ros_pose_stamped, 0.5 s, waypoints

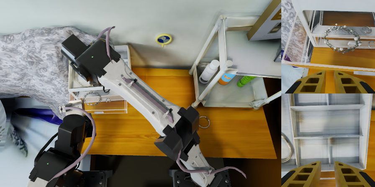R 345 100 197, 35 -1 -94, 4 -100 3, 17. L 230 202 115, 74 6 -67, 10 -99 3, 10. Camera 65 -4 776, 35 0 -94, -1 -100 0
right_pose: {position: {x: 0.3454, y: 0.1004, z: 0.1971}, orientation: {x: 0.984, y: 0.020, z: 0.177, w: 0.011}}
right_gripper: {position: 0.0171}
left_pose: {position: {x: 0.2302, y: 0.2016, z: 0.1152}, orientation: {x: -0.914, y: -0.054, z: -0.403, w: 0.008}}
left_gripper: {position: 0.0096}

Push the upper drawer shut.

right_pose: {position: {x: 0.3599, y: 0.0986, z: 0.1969}, orientation: {x: 0.985, y: 0.028, z: 0.168, w: 0.005}}
right_gripper: {position: 0.0164}
left_pose: {position: {x: 0.2784, y: 0.2050, z: 0.1023}, orientation: {x: -0.922, y: -0.027, z: -0.386, w: 0.012}}
left_gripper: {position: 0.0098}
